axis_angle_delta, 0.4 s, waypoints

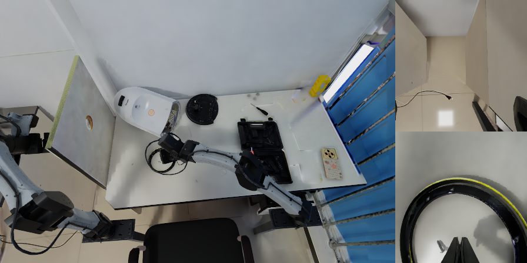R 315 166 30, 30 53 -79, 41 -82 -40, 4. L 273 567 300, 47 -1 -88, 0 -100 1, 98. Camera -102 15 956, 51 -2 -86, -6 -100 -1

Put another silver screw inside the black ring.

right position: 1.0 0.9 -0.9; rotation: 0.76 -0.64 0.07 4.8; gripper: 0.0
left position: 0.0 0.0 0.0
